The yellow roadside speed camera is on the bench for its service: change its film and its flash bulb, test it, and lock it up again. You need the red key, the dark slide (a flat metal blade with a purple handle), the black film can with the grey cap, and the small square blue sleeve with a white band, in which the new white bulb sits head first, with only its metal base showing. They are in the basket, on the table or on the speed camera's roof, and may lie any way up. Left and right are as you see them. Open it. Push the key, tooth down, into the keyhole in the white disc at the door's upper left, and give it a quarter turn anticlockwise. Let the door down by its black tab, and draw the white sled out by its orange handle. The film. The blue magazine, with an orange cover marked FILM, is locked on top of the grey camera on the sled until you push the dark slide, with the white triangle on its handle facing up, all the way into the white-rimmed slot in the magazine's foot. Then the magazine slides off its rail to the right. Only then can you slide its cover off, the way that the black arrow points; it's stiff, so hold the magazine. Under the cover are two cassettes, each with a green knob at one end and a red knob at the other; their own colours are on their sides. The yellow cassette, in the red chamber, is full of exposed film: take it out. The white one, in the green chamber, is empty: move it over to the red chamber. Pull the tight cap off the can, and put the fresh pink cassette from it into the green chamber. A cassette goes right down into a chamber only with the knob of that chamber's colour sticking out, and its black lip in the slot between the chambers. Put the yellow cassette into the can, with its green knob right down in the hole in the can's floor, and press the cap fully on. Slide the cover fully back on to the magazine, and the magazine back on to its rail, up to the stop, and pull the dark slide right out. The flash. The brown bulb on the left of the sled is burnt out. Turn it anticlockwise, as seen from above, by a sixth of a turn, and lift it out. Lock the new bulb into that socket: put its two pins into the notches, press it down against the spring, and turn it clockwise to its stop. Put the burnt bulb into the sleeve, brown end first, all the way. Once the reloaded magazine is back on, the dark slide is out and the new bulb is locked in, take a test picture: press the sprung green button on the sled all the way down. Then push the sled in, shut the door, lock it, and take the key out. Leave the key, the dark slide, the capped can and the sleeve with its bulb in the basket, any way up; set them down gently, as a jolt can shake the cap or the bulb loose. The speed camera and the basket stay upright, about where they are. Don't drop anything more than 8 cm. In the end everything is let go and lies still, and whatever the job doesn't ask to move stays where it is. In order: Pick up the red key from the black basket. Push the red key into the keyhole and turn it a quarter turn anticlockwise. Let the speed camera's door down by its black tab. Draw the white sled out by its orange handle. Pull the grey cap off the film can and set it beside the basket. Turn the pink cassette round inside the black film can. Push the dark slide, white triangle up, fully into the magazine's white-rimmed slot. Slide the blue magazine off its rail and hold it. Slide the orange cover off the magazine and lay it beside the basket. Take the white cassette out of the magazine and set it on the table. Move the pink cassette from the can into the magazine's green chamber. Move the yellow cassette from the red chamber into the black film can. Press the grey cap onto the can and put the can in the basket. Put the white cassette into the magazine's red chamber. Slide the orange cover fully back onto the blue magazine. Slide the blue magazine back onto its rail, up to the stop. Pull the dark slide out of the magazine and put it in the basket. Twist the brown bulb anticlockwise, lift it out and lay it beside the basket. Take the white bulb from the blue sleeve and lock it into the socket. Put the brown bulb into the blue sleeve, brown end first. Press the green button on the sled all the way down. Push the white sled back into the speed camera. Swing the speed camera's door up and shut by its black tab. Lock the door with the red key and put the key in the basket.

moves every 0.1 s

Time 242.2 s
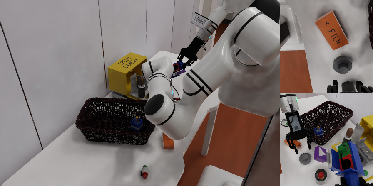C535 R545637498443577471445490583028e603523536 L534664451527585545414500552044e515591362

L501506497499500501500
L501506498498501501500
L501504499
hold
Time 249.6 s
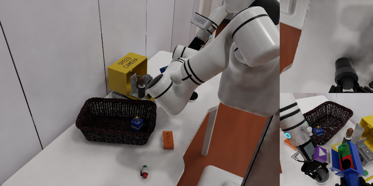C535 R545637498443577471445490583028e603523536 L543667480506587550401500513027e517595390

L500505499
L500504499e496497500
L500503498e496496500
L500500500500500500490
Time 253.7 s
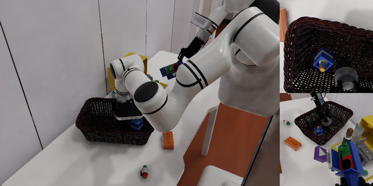C535 R545637498443577471445490583028e603523536 L483661447492587548401500485027e509581358

hold
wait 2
L500503501501500500490
L500506501
L501505500
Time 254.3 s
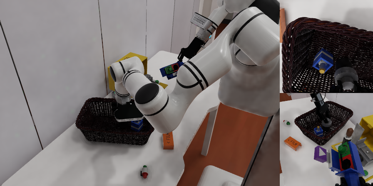C535 R545637498443577471445490583028e603523536 L483662448492587549401500485027e509582358

L501505500
L500506501
L500506500
L500504500
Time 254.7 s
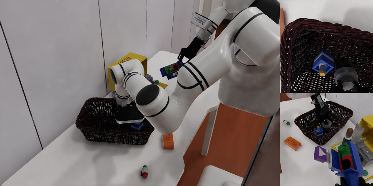C535 R545637498443577471445490583028e603523536 L484664448492587549401500485027e510583359

L500502500500499500518
L500500500500499500518
L500500500500500500516
hold
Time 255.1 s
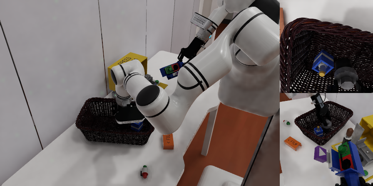C535 R545637498443577471445490583028e603523536 L483665448492587549401500484044e510583359

hold
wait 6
L501487495
L501474490
L499470487499504504500
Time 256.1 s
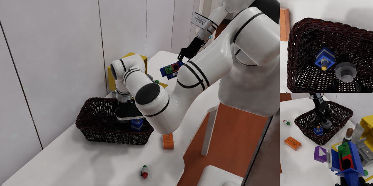C535 R545637498443577471445490583028e603523536 L484658446492586550401499486044e509580356

L499473486498508507500
L499483488498512510500
L499492489498515512500
L500497489497515512500
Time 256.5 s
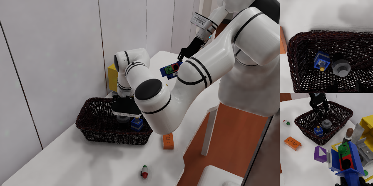C535 R545637498443577471445490583028e603523536 L485651442489586549401485505044e509575351

L499497489498515512500
L499497488498515512500
L500497487498514512500
L501497487498515513479
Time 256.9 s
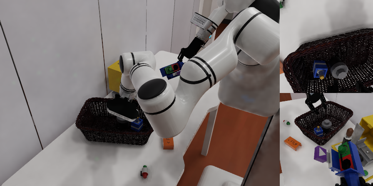C535 R545637498443577471445490583028e603523536 L486650438485585550409469527041e510571346

L500499486498515513479
L500499484498515512486
L501499484498515512500
L501500483499515512500e513494481
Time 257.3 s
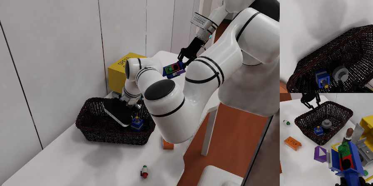C535 R545637498443577471445490583028e603523536 L486649433482583552425454548024e514568339

L502500482499515512500e515493481
L502501481499514512500
L502501481499514512500
L502502479498514512500
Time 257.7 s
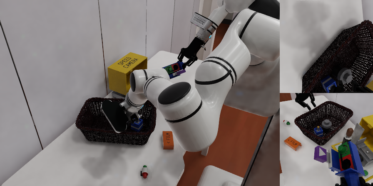C535 R545637498443577471445490583028e603523536 L487649426479581555447443563024e519564332

L503502479498515512500
L503502478499515512500
L503502477500514511500
L503503475499514511500
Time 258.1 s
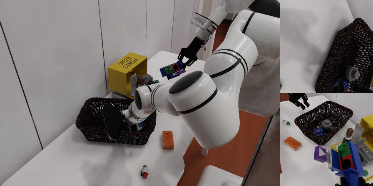C535 R545637498443577471445490583028e603523536 L490651418479578559474437573024e522555328

L501502475499514512500
L500501476499515512500
L496498478500515513500e482469517
L494494483501518516500
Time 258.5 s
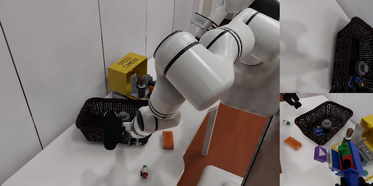C535 R545637498443577471445490583028e603523536 L492653408480576562497437577024e517543332

L502501480500517513500
L505505477499516512500
L506505479499517512500
L508507479499516511500
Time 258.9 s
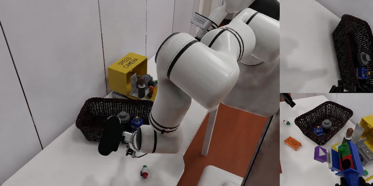C535 R545637498443577471445490583028e603523536 L493654398482573566531441574024e518543331

L508507480499516511500
L509508481499516511500
L509508482500517511500
L509509483500516510500
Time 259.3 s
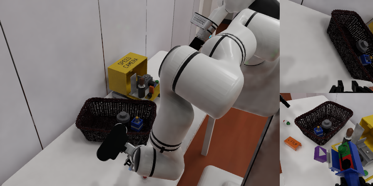C535 R545637498443577471445490583028e603523536 L495657390485571569557449564024e520547330

L509510484499516510500
L510510486499516511500
L510510486499516511500e508516494
L510511487500516510500
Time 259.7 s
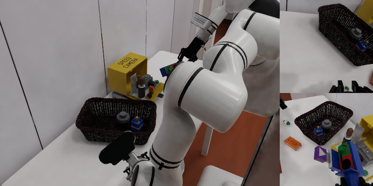C535 R545637498443577471445490583028e603523536 L497661384490570571578462549024e522552328

L511512486499516510500
L510512489500516511500
L509511491500516511500
L510513491499516510500
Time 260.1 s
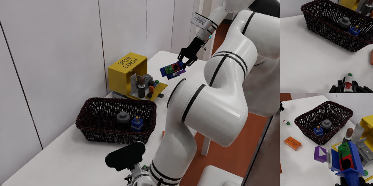C535 R545637498443577471445490583028e603523536 L500666378495570571593478529024e523559328

L509512492500516510500
L508512493500515510500
L509511496500513508500
L508509498500510506500
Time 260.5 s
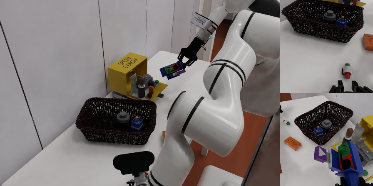C535 R545637498443577471445490583028e603523536 L503671375499570571599491510024e524565329

L506508500500507504500
L504507501500506503500
L503507501500505503500
L503506502500505503500
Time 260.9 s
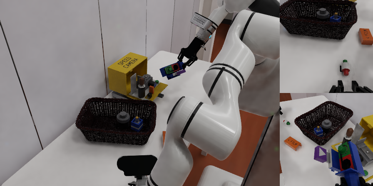C535 R545637498443577471445490583028e603523536 L504674375501571571600497502024e524569330

L504506502500505503500
L503505502500504503500
L502502502
hold
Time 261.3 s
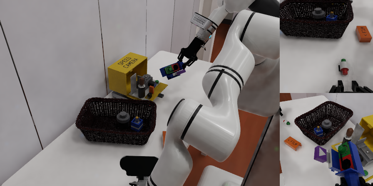C535 R545637498443577471445490583028e603523536 L505675375502571571600500498024e524570330

hold
hold
L501502502
L501503505
L502502506
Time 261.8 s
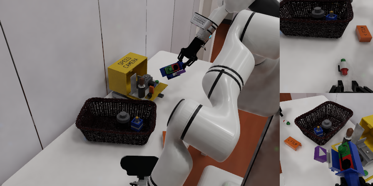C535 R545637498443577471445490583028e603523536 L505676376502571571600500498024e524570331

L501501507
L500502506
L499502505500499500500
L500502506
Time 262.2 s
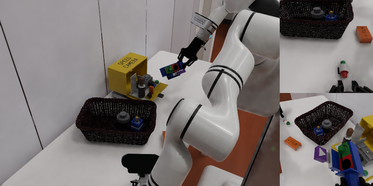C535 R545637498443577471445490583028e603523536 L506677379502571571600500498024e524570331

L500502507
L500502506
L499501507
L499501508
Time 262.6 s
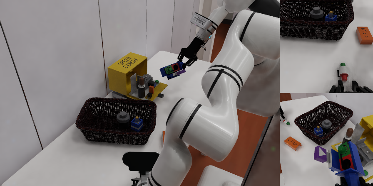C535 R545637498443577471445490583028e603523536 L506677381502571571600499498024e524570331

L499502506
L499502505
L500503506
L499503506
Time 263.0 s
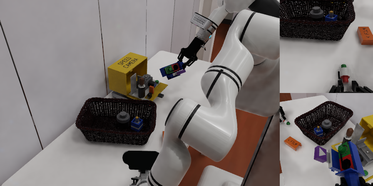C535 R545637498443577471445490583028e603523536 L506679382501571571600499498024e523571331

L500503506
L499503505
L499503505
L499502503500500500477
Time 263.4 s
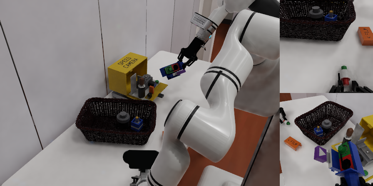C535 R545637498443577471445490583028e603523536 L506680384502571571600499498018e523572332

L499501501500500500477
L499500500500500500488
L500500500500500500489
L500500500500500500489
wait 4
L502486503
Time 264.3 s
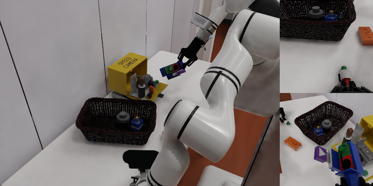C535 R545637498443577471445490583028e603523536 L506679385502570571600499498013e523571332

L503472505500499499490
L508480512500498498490
L514494519501497497490
L521498527502497496490
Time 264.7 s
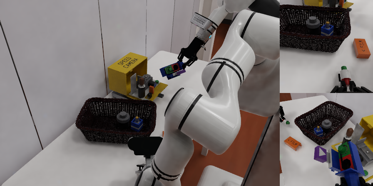C535 R545637498443577471445490583028e603523536 L510673391503569572600496500013e523564329

L513499517501498498490
L512498518501498498490
L514497523501497497490
L519494531502497496490
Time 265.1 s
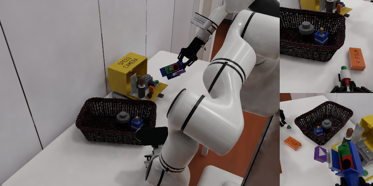C535 R545637498443577471445490583028e603523536 L517671402503568574600491504013e524564329

L511498518500497498490e507502496
L510495519500497497490e505501496
L513493524499497496490
L515488532500497495490
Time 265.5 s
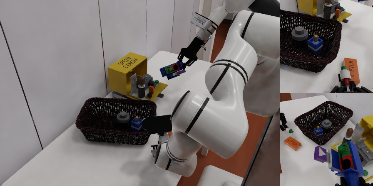C535 R545637498443577471445490583028e603523536 L523669412504567574599486508013e525564328

L507493519499498497490
L504491519498498497490
L504486525497496496490
L505481533498496496490
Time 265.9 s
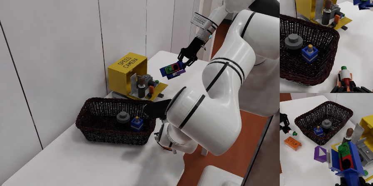C535 R545637498443577471445490583028e603523536 L525664421504569573598481512013e523564329

L503490518498498497490
L499481523496497496490
L496470534492495493490
L490458541492497493490
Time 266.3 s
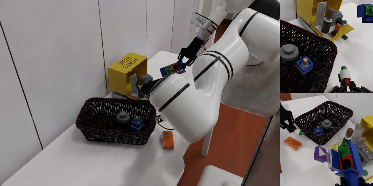C535 R545637498443577471445490583028e603523536 L526656432506573568594474520013e516561334

L483460533489497493490
L480457533488497494490e460421576
L480453536489497495490e482396600
L485449545488496497490e511393610
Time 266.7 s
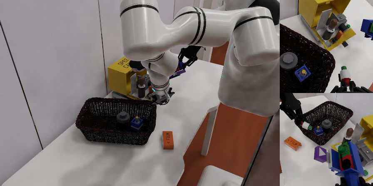C535 R545637498443577471445490583028e603523536 L522643442513582555589466529013e500537360

L487443556486493498490e512434572
L490450548489496501490e512461541
L498454545488498504490e511478526
L507462539485498505490e505495517
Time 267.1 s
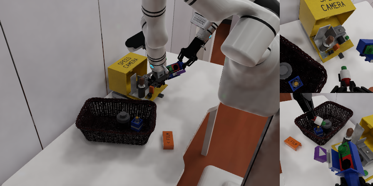C535 R545637498443577471445490583028e603523536 L521631457514586548584464540013e509513390

L514469537482498505490e498508515
L511478526484499506490e486521501
L515485523484499508490e481527506
L518490525484498510490e481531515
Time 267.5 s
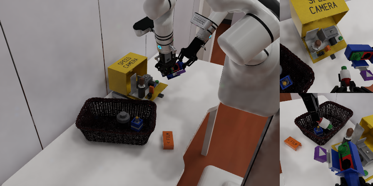C535 R545637498443577471445490583028e603523536 L528625465515591539583467546013e518506401

L520492529484498512490e485534527
L509495524488498512490e483533522
L504499526491496514490e497528532
L506502524493496511490e514517538
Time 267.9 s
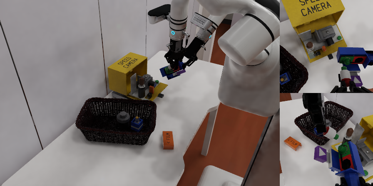C535 R545637498443577471445490583028e603523536 L536623475503597523583484553013e518514411

L520504515493501505490
L520504508493500503490
L515503506496500502490
L511504506497500501490
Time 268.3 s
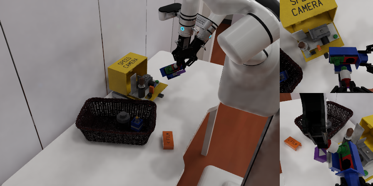C535 R545637498443577471445490583028e603523536 L542624479499599517584491554013e525516421

L507505507498500501490
L507505506498501501490
L505505504
L505504505498500501490
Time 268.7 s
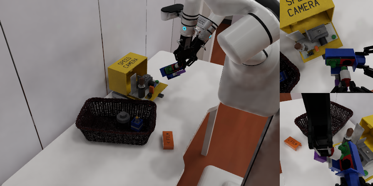C535 R545637498443577471445490583028e603523536 L544626482498599514584494555013e529519426

L505504504
L506503504
L504503503499500501490
L503502502
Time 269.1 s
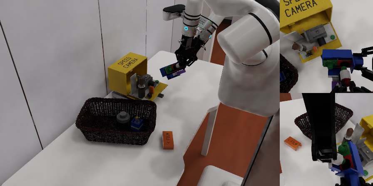C535 R545637498443577471445490583028e603523536 L545626484497599513584496555013e531520428

L502501500e498506502
Le496505501
L498501500
hold
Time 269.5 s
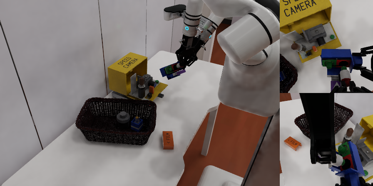C535 R545637498443577471445490583028e603523536 L546627484496599513584496555013e531522429

hold
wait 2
L499502502499500500490
L498504504498500500490
L499504502
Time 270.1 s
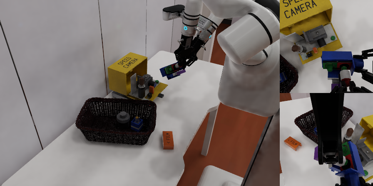C535 R545637498443577471445490583028e603523536 L545627485496599511584497555013e531523430

L500504501498500499490
L499504503497500500490
L500504502
L502504501
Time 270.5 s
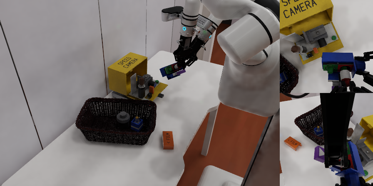C535 R545637498443577471445490583028e603523536 L544629486496600509583499555013e532526432

L500503503
L499503503
L499503501
L499503501
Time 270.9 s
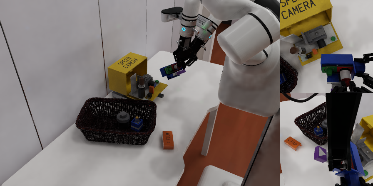C535 R545637498443577471445490583028e603523536 L544630487496600509584499555013e532527432

L499502502
L499502501
L498502501
L498504502
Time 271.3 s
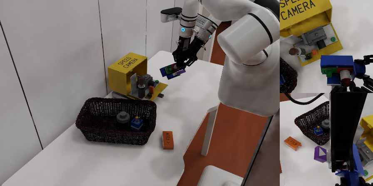C535 R545637498443577471445490583028e603523536 L543631488496600509584498555013e533529433

L497505504
L498504502
L498504501
L498504503
